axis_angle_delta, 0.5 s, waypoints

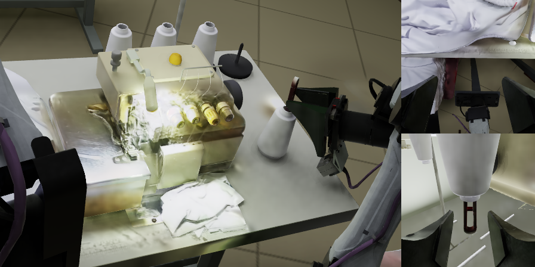R 379 -361 140, 71 62 -33, -65 76 2, 47. L 274 254 317, 48 0 -88, 0 -100 1, 87. Camera -223 226 714, 63 -42 -66, -37 -90 22

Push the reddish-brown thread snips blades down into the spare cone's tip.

right position: -2.6 -2.3 1.8; rotation: -0.43 -0.31 -0.85 0.2; gripper: 4.8
left position: 0.0 0.0 0.0
